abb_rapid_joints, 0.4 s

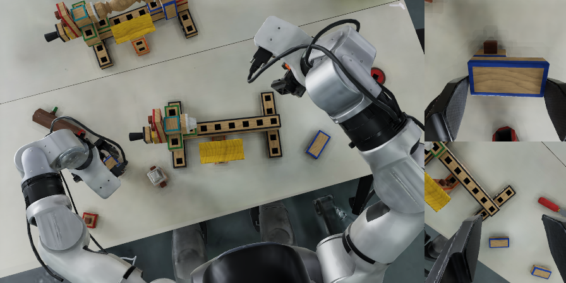R joints -149 -50 124 26 83 71 57, 326 -135 264, 27 15 -95, 68 -73 8, 50. L joints -82 63 -92 55 2 -74 -63, 272 249 47, -10 -10 -99, -49 87 -4, 63. Camera 146 32 834, 16 -4 -99, -22 -98 0
T_ROB_R: MoveAbsJ [-149.0,-49.6,124.3,26.1,83.3,71.5,56.6], vmax, fine, tool0;
T_ROB_R: g_MoveTo 50.1;
T_ROB_L: MoveAbsJ [-82.2,63.0,-91.6,55.5,2.3,-74.1,-62.8], vmax, fine, tool0;
T_ROB_L: g_MoveTo 63.3;

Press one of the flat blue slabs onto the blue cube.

T_ROB_R: g_MoveTo 50.6;
T_ROB_L: MoveAbsJ [-82.6,62.9,-91.9,55.8,2.0,-74.6,-62.9], vmax, fine, tool0;
T_ROB_L: g_MoveTo 22.4;
